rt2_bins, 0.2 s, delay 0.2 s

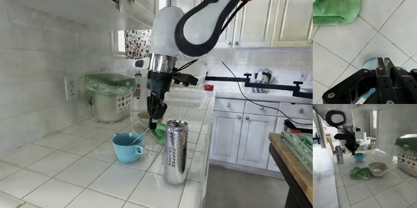R 572 116 104, 11 8 -99, -59 81 0, 4. Camera 405 607 301, 29 -93 -24, -95 -31 2

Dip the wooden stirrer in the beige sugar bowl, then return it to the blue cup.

0 128 128 128 128 128 128 165
